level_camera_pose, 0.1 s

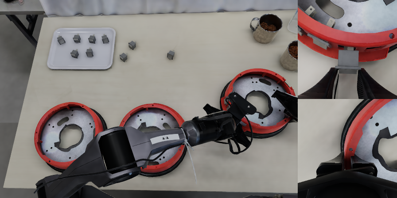R 394 797 258, 1 100 -3, -74 3 67, 9. L 201 788 237, 32 90 30, 67 1 -74, 23. Camera 853, -6 92 39, 100 7 0
R599699314501600497426503567009 L550697309532590530567501426023

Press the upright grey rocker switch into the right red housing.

R598700315500600497427502569000 L550697310532590530568501426017
